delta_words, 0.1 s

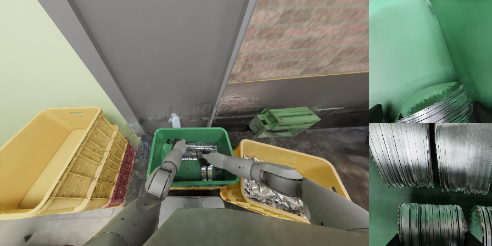R 181 1001 271, 0 100 1, 99 0 10, 43. L -104 997 453, -39 86 33, 31 -22 92, 80. Base. Camera 1285, 0 80 60, 100 0 0

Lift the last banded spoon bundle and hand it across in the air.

R right 0 tipaway 0 close 43 L right 5 up 2 near 2 tipaway 1 open 1
